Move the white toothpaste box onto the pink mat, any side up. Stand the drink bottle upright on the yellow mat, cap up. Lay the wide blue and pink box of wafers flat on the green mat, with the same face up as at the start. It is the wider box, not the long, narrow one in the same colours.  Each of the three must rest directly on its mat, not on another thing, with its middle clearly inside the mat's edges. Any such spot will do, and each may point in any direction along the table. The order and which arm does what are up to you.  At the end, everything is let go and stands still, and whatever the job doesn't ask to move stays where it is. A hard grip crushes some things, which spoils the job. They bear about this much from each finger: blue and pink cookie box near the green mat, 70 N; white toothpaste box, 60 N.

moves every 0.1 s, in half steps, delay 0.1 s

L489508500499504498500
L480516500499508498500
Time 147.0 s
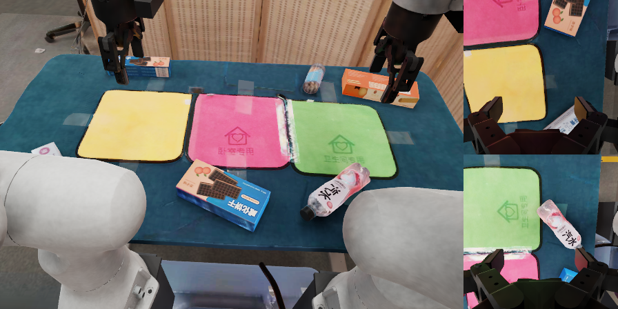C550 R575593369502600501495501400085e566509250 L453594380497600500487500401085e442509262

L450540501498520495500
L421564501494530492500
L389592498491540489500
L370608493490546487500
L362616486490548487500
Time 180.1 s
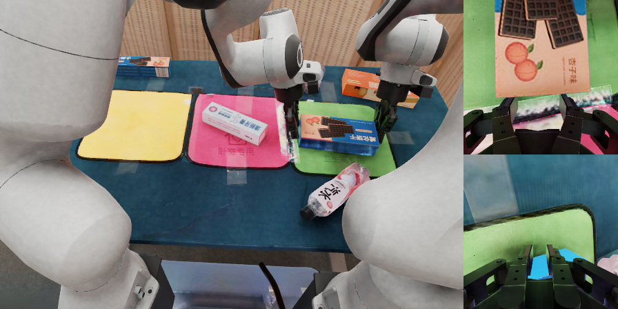C550 R609662397492589456482455413018e584523342 L552662406529594481481486403050e481527347

R513494500 L503500516506502493500
R524488496 L491496519506502493500
R531468495501500502514 L483476521506502495507
R538450492501500502514 L476456520506500495507
R535416491499500503539 L473422519505500498519
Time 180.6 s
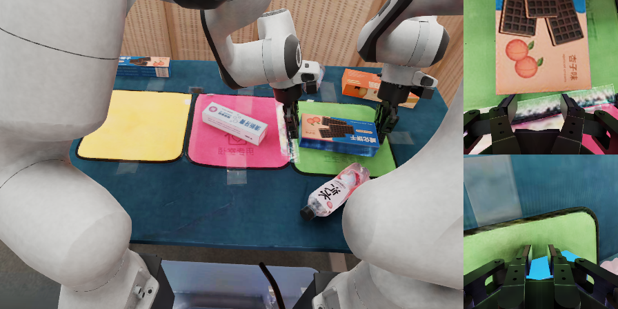C550 R610662398492589456483455412025e584524342 L552662407531593481480487403055e480527347

R530384484498502501530 L472392515505500498514
R524368480496502502540 L470380507504502498521e448436453
R519366478498500501539 L468380501503500501512e446436450
R514390474497500499536 L466406498502500504513
R514416472496500500527 L467430495502498504506
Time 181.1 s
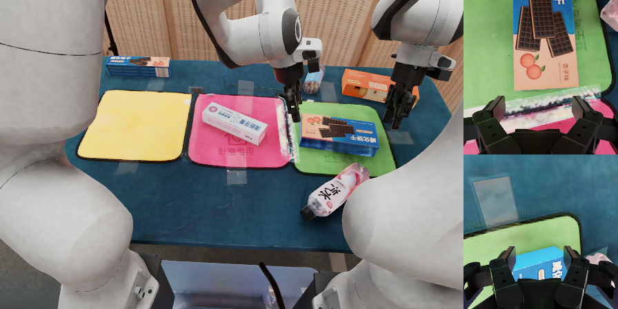C550 R614647400490590457483456412063e584519337 L552647410533593482479489403080e476521343

R513446470495500498518 L471460494
R513466470495500498509 L473480493
R515474469495500498500 L475490494
R515476469493500499500 L476492496
R515476469493500499500 L478488499
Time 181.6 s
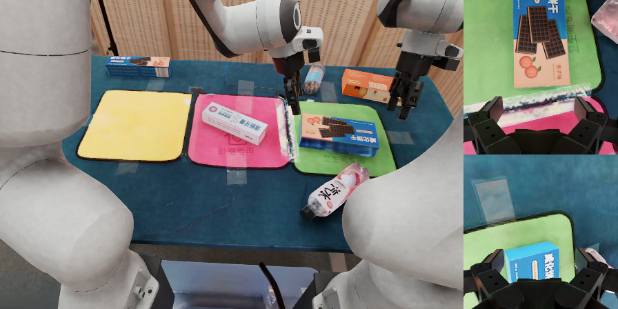C550 R614642400490590458483457411085e583517334 L550641409533593482479489403085e473518340

R513476470495500498500 L478488501
R514476472 L482486499
R514476472 L484488499
R514476472 L486488498
R514476472 L486490498
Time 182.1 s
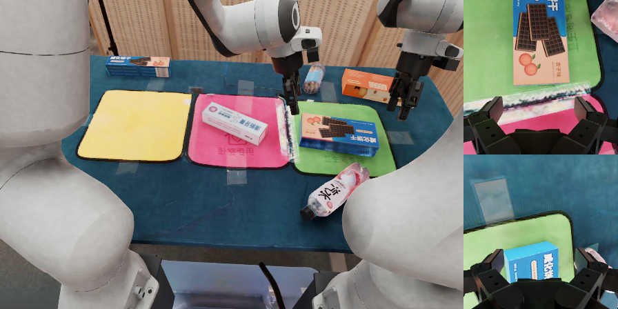C550 R614642400490590458483457412085e583517334 L549641410533593482480488403085e473518340

R513478475 L487490500
R508482479 L487490500
R503488483 L487490500
R499494487 L487490500
R498498490 L487490500
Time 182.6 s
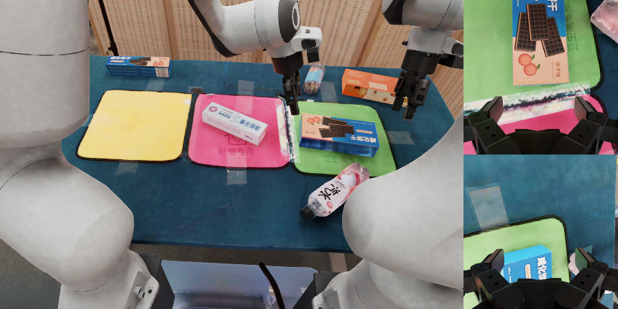C550 R615639397491589456482455412085e584515332 L549641409533593482480488403085e473518340

R499500492 L487490500
R499500492 L491492500
R499498492 L496496500
R499498492
R499498492
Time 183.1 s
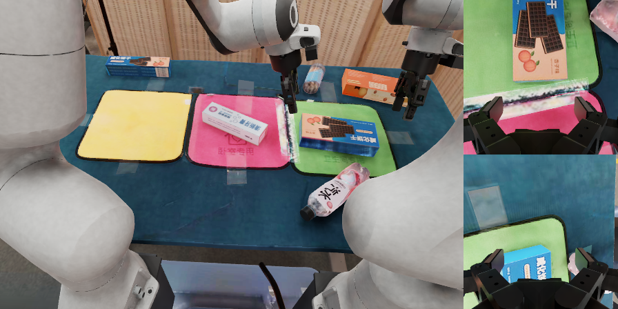C550 R615639397491589456482455412085e583515332 L548640409532593483480489403085e472516339

R499498492
R499498492
R499498494
R500498496
hold
hold
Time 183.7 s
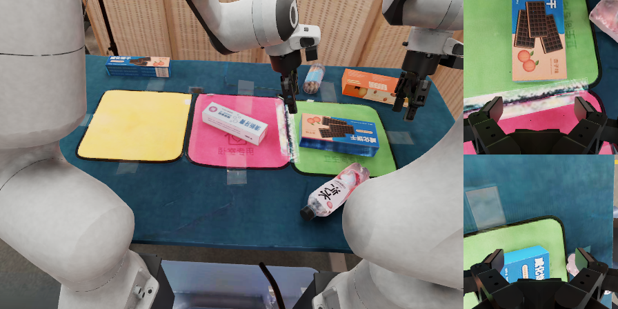C550 R615639396491589456482455412085e583515332 L548640409532593483480489403085e471516339

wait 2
R498494495 L504500489501496502500
R497486488504502498500 L507500477502490504500
R494466472511506495500 L517498442502478505500
R493446459517512494500 L524494408504466509500
R490432450524514491500 L532490371504456514500
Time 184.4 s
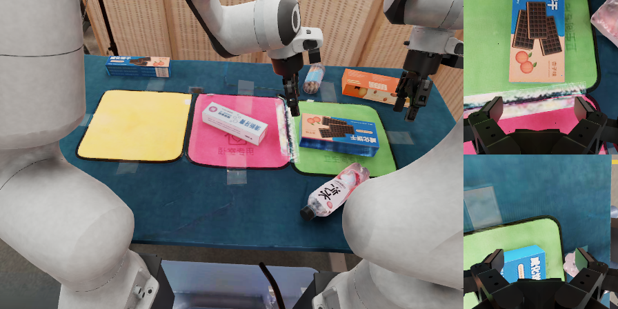C550 R615636394491590457482456412085e582513328 L549640406531594485488488401085e472515336

R489426446527518488500 L534484348505448515500
R487440453524516489500 L530482344507446516500
R488456464520514491500 L526480350507444516500
R491480480515510493500 L519482362507446515500
R497496493508508494500 L514482377506448513500
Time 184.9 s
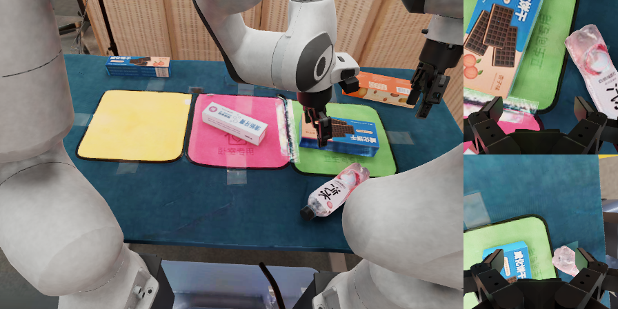C550 R613624386492594468475467409085e579504311 L558639379524597496520491402085e473509322

R501506502506508495500 L512484387505450511500
R503510507505506496500 L513486393505450511500
R505510511505506496500 L514496401504454509500
R505508511505506496500 L517504407504456509500
R506508513505506496500 L512522429503466507500
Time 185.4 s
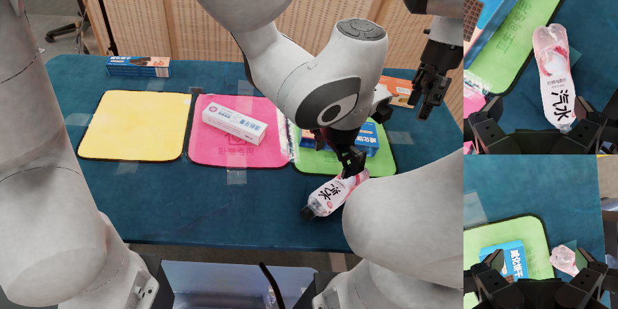C550 R612623384492595469475468409085e578503307 L563638355516599505549497413085e471506312

R505506511503506497500 L508538450501474506500
R505506511503506497500 L503542477500484504500
R505506511503506497500 L501546497501490502500
R505506511503506497500 L504536509501494502500
R505506511503506497500 L505526511
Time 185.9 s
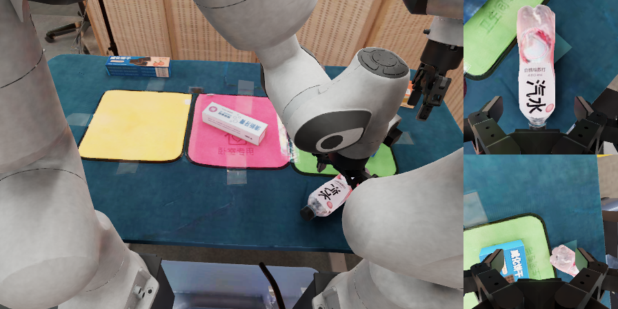C550 R612624384492595469475468409085e578503307 L563642346512599508560499420085e473506310

R505506511503506497500 L508516507
R505506511503506497500 L511508506
R504506509 L511506506
R502506505 L511506506
R502506504 L512506508
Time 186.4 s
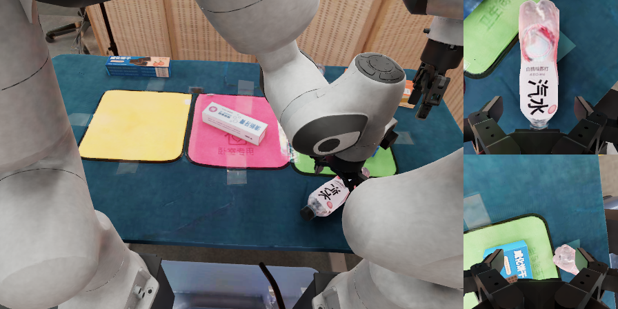C550 R613624385492595471472470409085e578503307 L563644346511599508561499421085e475507311

R502506504 L512506508
R502506504 L512506508
R502506504 L512506508
R502506504 L512506508
R502504504 L511506506
R501504502 L511506504
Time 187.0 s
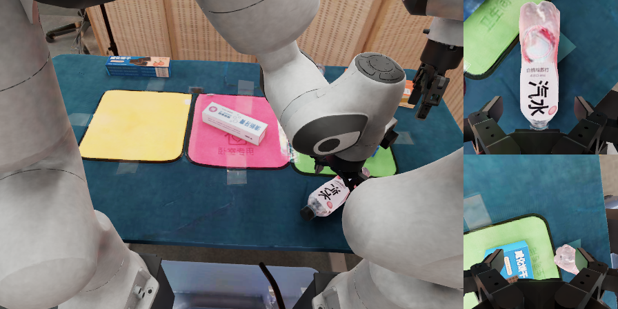C550 R613624385493595471471470409085e578503307 L563644347511599508561500421085e475507311

L508506503
L505504502
hold
hold
hold
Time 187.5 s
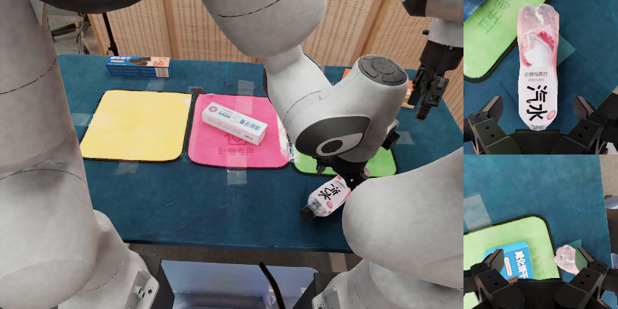C550 R613624385493595471471470409085e578503308 L564645347511599508561500421085e477508311

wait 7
L498504501
L498510501
L499530503500502500500
L500548504499504498500
L500568504
L498580505500506500500
L498580505
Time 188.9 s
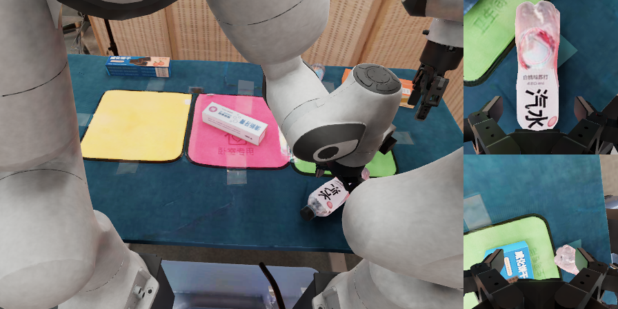C550 R613624385493595471471470409085e578503308 L565651347512599508561499420085e480510313

L502574505
L506556504
L511540504
L510522502
L508510503
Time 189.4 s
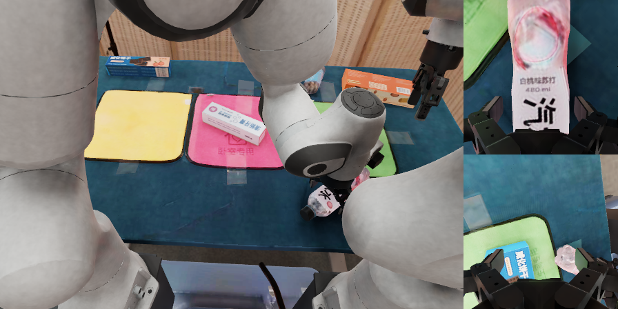C550 R613624385493595471471470409085e578503308 L564662348511599508559500419085e487515317

L508506503500500500460
L505506502500500500460
L505506502500500500460
L503506501500500500460
L503506501500500500460
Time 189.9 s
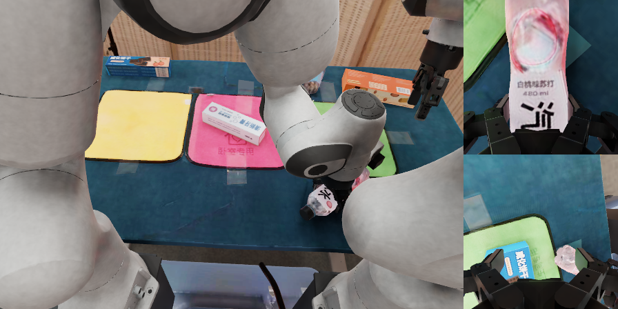C550 R613624385493595471471470409085e578503308 L564662348512599508559499419060e488516317

L503506501500500500460
L502508499500500500460
L502508499500500500460
L502508499
L502508499
L502508499
L502508499
L502506499
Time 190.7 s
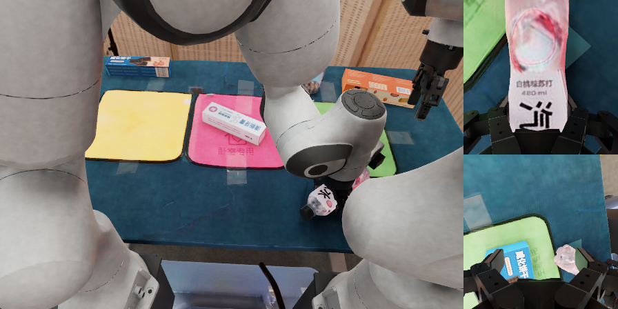C550 R613624385493595471471470409085e578503308 L565662348512599508559500419057e488516317

L502506499
L502506499
L502496499
L502488499
L500460500
L498434501498502501490
L476410509494508507490
L451390518491514515490
L413390535487524524490
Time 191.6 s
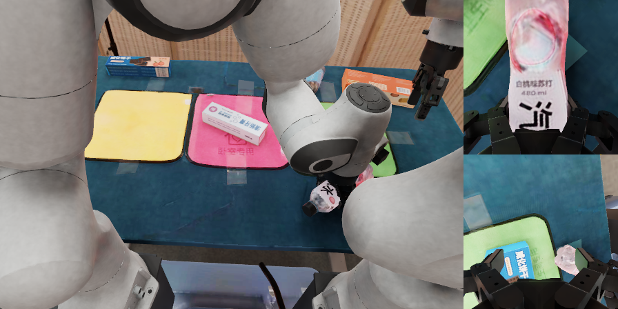C550 R613624385493595471471470409085e578503308 L565658349511599508558500419057e486514316

L382398549483532530490
L361412557478538534490
L355424557477542537490
L354432555478542539490
L357434554479544540490
